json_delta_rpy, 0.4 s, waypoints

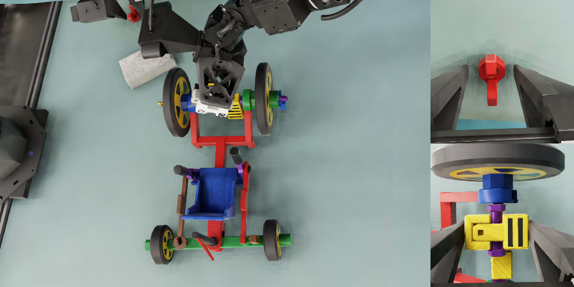R 75 12 108, -7 49 -87, 100 3 -7, 50. L 326 235 22, 2 -2 -100, -11 99 -2, 38. Camera -244 -205 707, 34 29 -89, 10 -96 -27

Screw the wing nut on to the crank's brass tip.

{"right": {"position": {"x": 0.0, "y": -0.2, "z": 0.2}, "grip": 0.58}, "left": {"position": {"x": -0.6, "y": -0.2, "z": -7.5}, "rotation": {"roll": 0.1, "pitch": 0.2, "yaw": -0.1}}}
